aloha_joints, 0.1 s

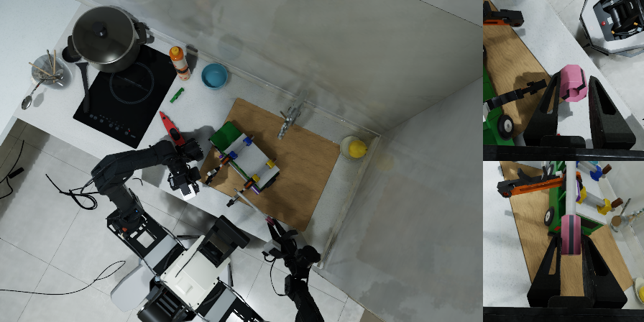R joints 29 74 -31 -37 33 -65, 298 -95 194, 34 88 -33, 84 -13 52, 18. L joints -23 71 -65 55 -22 96, 202 201 178, -19 -52 -83, -90 43 -7, 24. Camera 237 8 1458, 12 10 -99, 65 -76 1
[-0.394, 1.242, -1.139, 0.965, -0.384, 1.677, 0.26, 0.509, 1.294, -0.536, -0.646, 0.569, -1.143, 0.19]

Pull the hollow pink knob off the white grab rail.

[-0.412, 1.233, -1.057, 0.917, -0.248, 1.764, 0.00, 0.509, 1.294, -0.536, -0.646, 0.569, -1.143, 0.00]
